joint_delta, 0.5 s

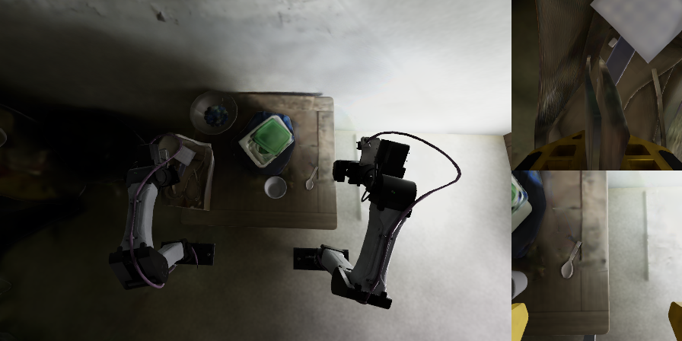R joints -13 78 97 -83 -6 -10, 280 -304 303, 46 0 -89, -1 -100 0, 94. L joints 12 79 60 -57 1 -6, 275 316 125, 25 3 -97, 31 -95 5, 12. Camera 59 -27 1050, 26 3 -96, 4 -100 -2

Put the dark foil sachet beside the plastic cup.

L394456455501588396488
